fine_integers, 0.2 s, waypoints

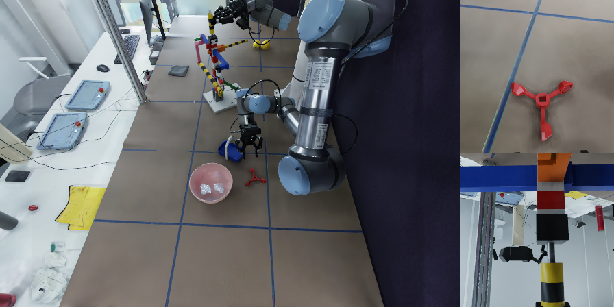R 496 -20 495, 85 47 -22, -48 88 0, 22. L 298 466 77, -13 55 -83, 97 23 0, 59. Camera 360 1117 1016, 3 -58 -82, -100 -4 -2
49602,-2015,49487,-4459,17556,3604,2215,29820,46609,7708,-16339,-20574,-5087,5885

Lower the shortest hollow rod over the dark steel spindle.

49602,-2016,48884,-4458,17556,3603,0,29800,46618,7696,-16342,-20575,-5088,5897
